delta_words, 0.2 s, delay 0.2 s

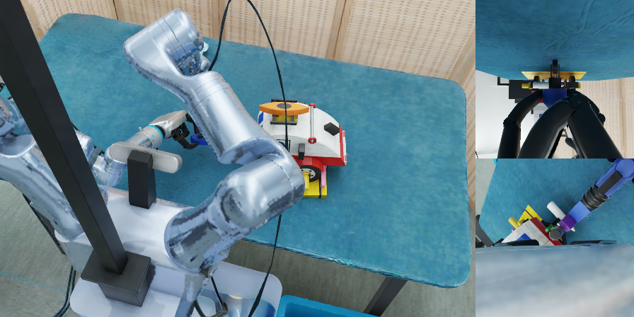R -29 897 801, 51 79 -33, -40 56 73, 34, tips -8 96 117, -25 122 142, -25 80 84, -39 82 69, -57 80 62. L -101 995 798, 88 46 -7, 8 0 100, 27, tips 26 93 114, 56 115 140, 46 80 85, 53 84 62, 67 80 48. Camera 1058, 1 80 59, 100 -1 0

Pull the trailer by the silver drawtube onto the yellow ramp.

R left 2 down 8 near 1 tipnear 1 ccw 2 tipright 4 open 6t500500500 L right 0 tipaway 0 close 27t500500500i500500500
